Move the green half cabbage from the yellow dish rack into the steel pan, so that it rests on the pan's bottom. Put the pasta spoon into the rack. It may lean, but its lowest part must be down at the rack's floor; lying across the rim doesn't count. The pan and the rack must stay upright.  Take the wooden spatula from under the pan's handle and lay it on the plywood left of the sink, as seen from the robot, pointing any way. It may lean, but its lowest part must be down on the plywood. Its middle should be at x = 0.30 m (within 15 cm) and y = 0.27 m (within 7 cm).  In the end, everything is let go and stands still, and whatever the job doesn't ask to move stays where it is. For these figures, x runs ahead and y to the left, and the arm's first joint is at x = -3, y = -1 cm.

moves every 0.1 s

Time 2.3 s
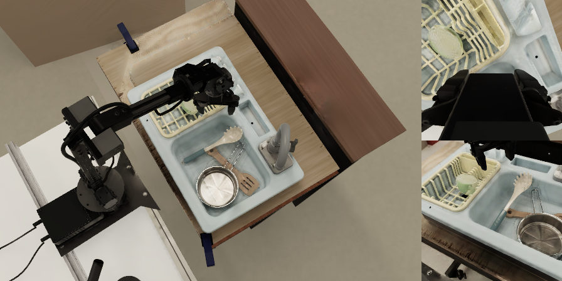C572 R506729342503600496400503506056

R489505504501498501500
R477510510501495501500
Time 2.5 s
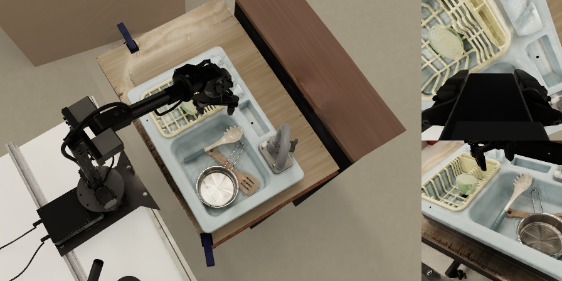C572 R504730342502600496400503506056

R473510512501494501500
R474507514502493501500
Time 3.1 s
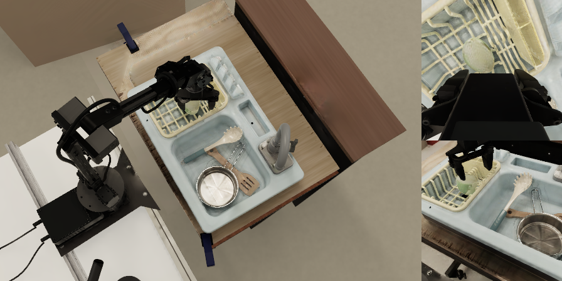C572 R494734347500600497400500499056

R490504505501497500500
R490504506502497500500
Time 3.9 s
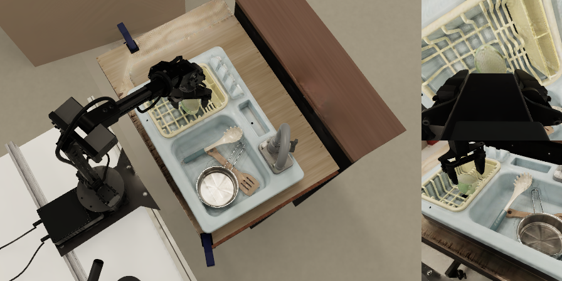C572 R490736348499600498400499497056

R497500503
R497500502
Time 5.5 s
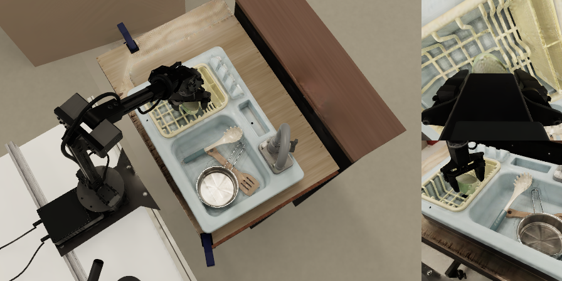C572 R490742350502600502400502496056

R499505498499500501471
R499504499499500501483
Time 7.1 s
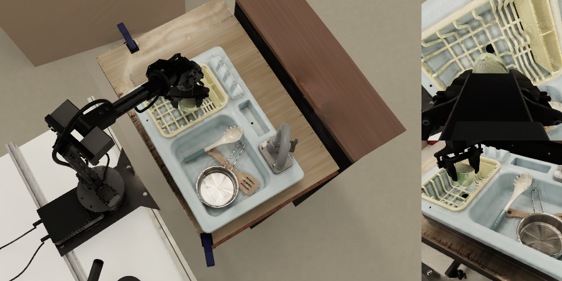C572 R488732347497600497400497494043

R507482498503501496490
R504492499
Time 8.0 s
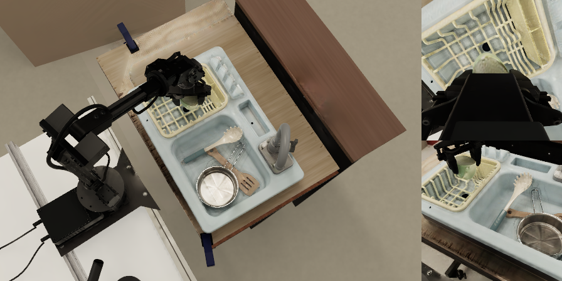C572 R490729347499600500400499495043

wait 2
R501497489500507500490
R502495479500515500490
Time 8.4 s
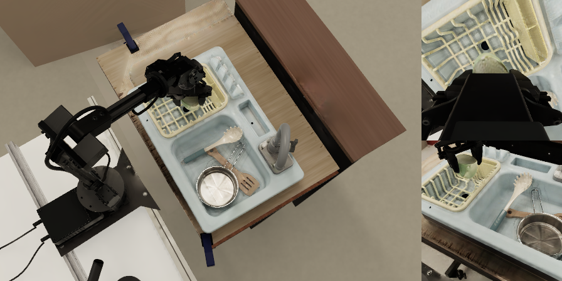C572 R490728347499600500400499497043

R507495470500516500490
R509497464500513500490
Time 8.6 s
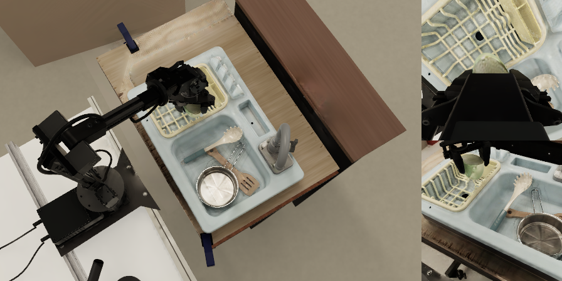C572 R492726340500600501401500510043

R509498465500511500490
R510500466500511500490
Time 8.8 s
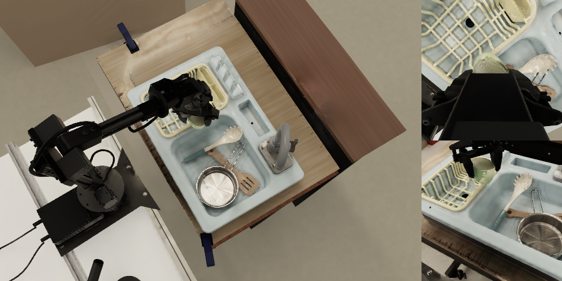C572 R494725334501600501401501517043

R511502465500512501490
R511503466500512501490
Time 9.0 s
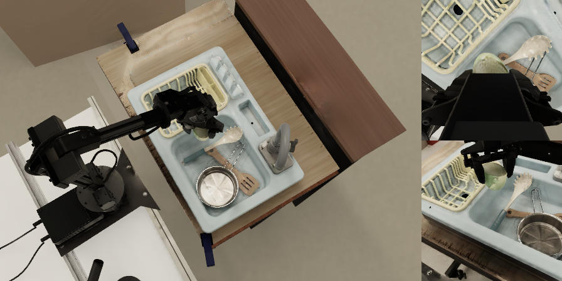C572 R497725326501600500403501525043

R510508467500513501490
R510513467500514501490
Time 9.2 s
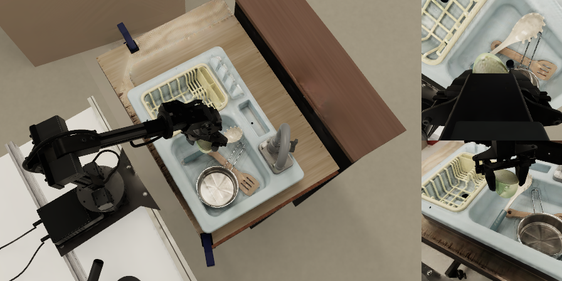C572 R499727319500600499406500533043

R509514469500513501490
R509517471500514500490
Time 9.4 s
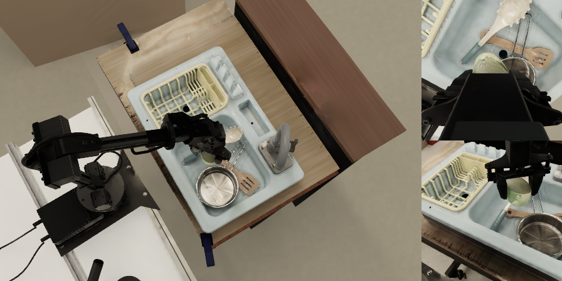C572 R501728313502600500409502541043

R508520470500515500490
R505520475500513502490
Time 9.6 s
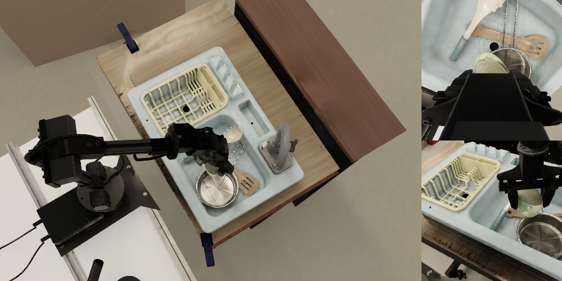C572 R503730308502600500412502548043

R504520480501511502490
R503521484501510501490
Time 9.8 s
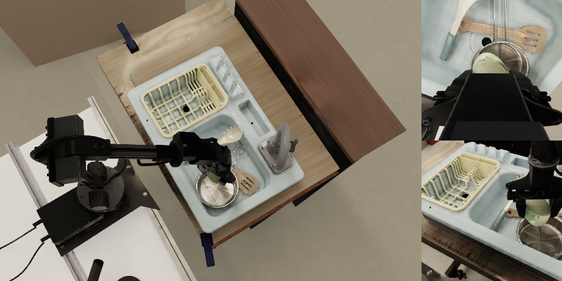C572 R505734303502600500417502555043

R501520487500509502490
R501517490500508502490
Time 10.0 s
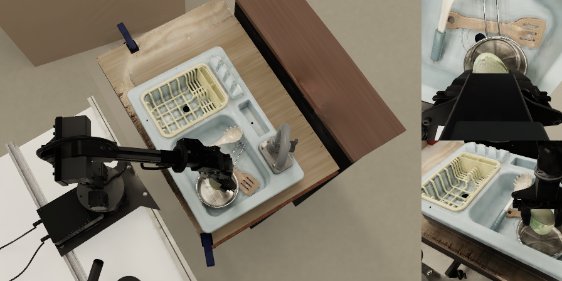C572 R505737301502600500419502559043

R500514492500506501490
R499513495501503501490
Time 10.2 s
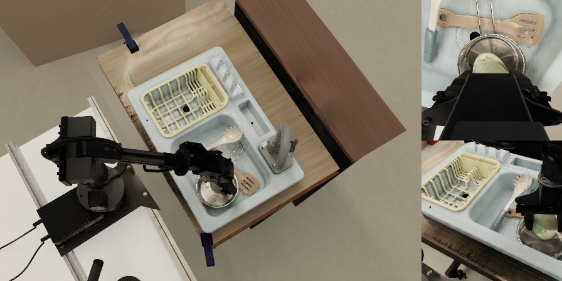C572 R506739299502600500421502561043

R498512498
R498512500
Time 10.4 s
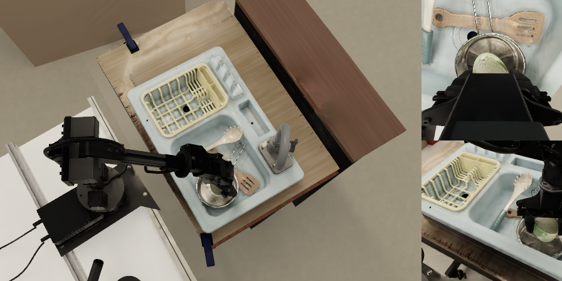C572 R506741299502600500421502562043

R498512500
R498512500
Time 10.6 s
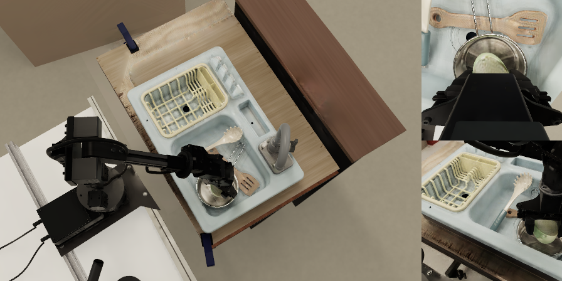C572 R506742299502600500422502562043

R498511500
R498508500500501501514
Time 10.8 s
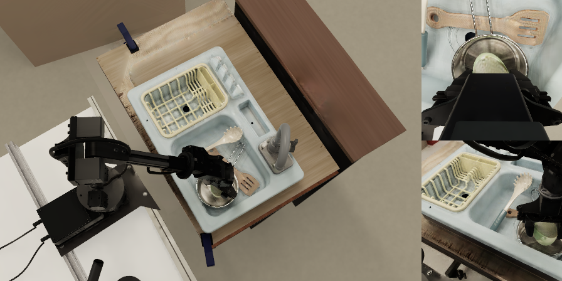C572 R506744299502600500422501562044

R498506500500501501513
R498504501500501501510
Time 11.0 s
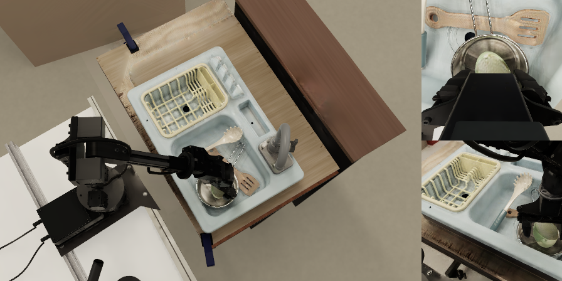C572 R506744299502600500422501562053

R498504500
R498504500
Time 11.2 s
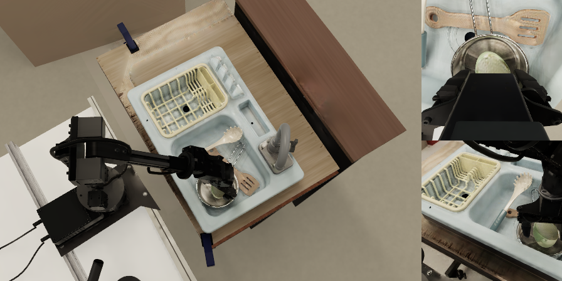C572 R506744299502600500422501562054

R498504501
R499503501
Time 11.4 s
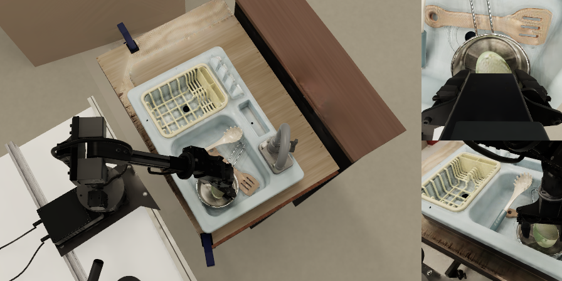C572 R506745299501600500422501562054

hold
hold
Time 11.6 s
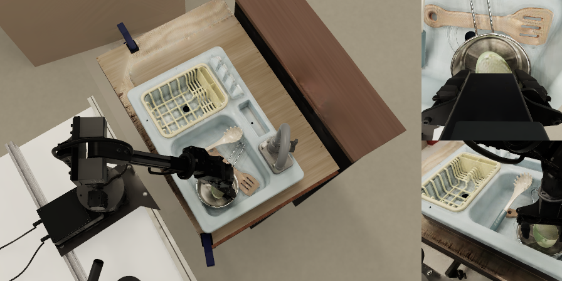C572 R506745299501600500422501562054

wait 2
R501484500
R503467499
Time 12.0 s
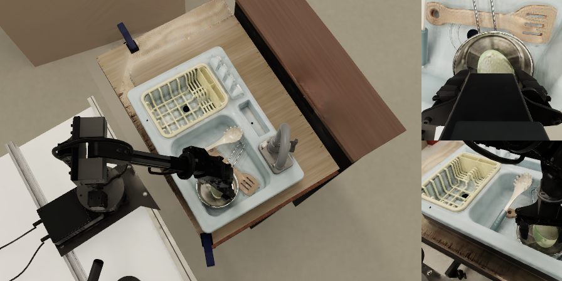C572 R504744299497600500422498562054

R502470505504507500494
R502477511507513498494
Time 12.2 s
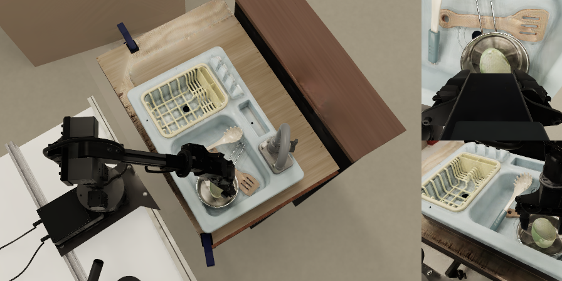C572 R504739300497600503425496566051

R493490520508514500489
R490496529508513499492
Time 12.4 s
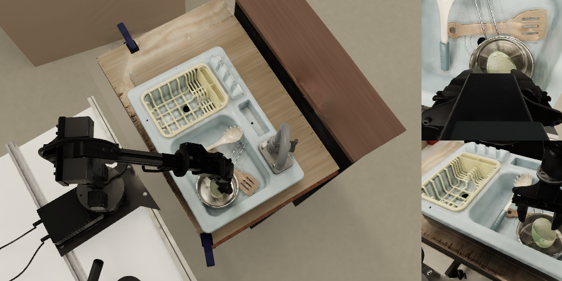C572 R504737302498600508432493573046

R488499529507511499495
R488502528506508500492
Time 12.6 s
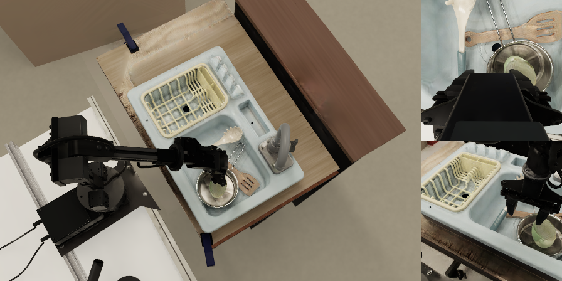C572 R501737310498599514441488580041

R491502524505507500492
R492502520505506499495
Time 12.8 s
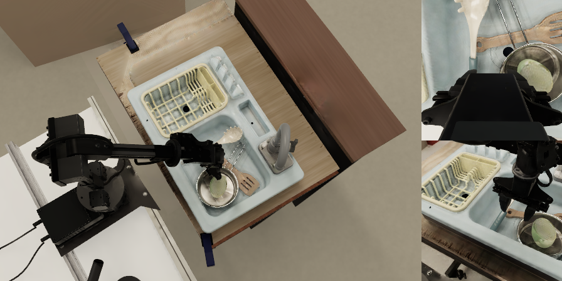C572 R499738314499598518446485583036

R494500517504505499500
R495499512503504500500
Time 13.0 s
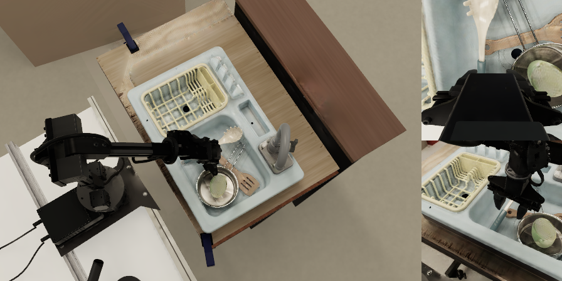C572 R498739316499598519449483584035

R497502509503503499494
R498504506503504499494
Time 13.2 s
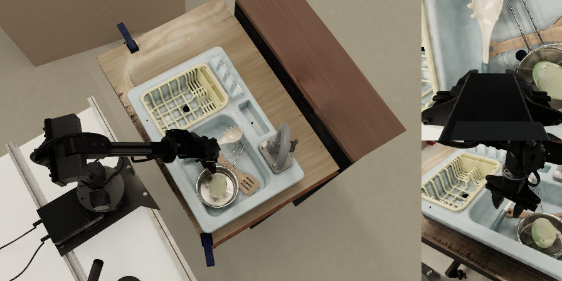C572 R498740318500598522451481585032

R498504505503505500500
R498505505503504500500
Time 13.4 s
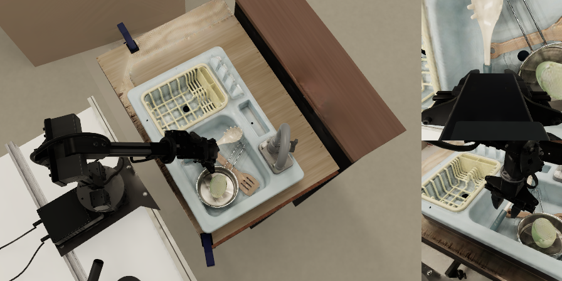C572 R498740319502597524454480586030

R498505505503504500500
R498505505502504500500
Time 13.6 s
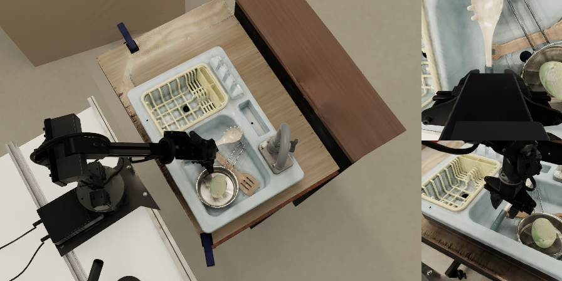C572 R498741319504597526457478587030

R499502504
R499500502
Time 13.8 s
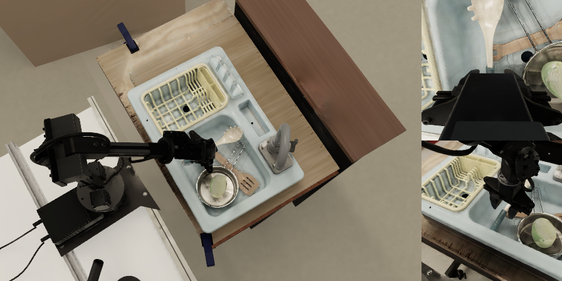C572 R497742320504596526457478588030

hold
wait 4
R500506503
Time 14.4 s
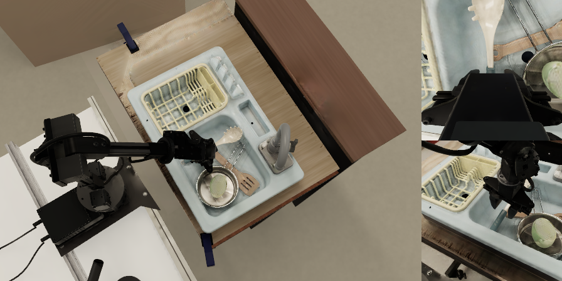C572 R497742320504596526458478588030

R500511504
R499512503
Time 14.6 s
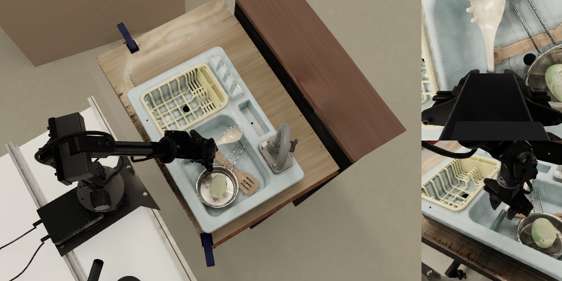C572 R498743321505596527458478588030

R499508501
R499507501
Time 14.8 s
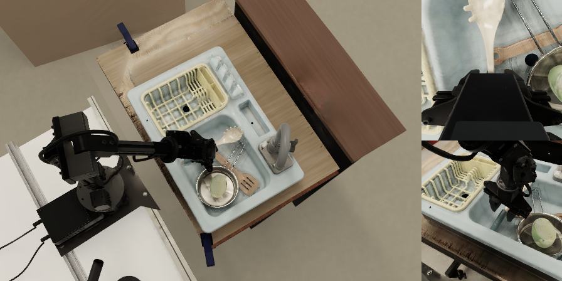C572 R498745321504596527460477589030

R499507502
R500507502
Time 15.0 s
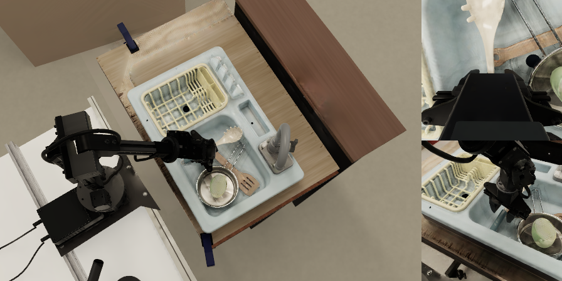C572 R498747322504596527460477589030

R500508502
R499507501
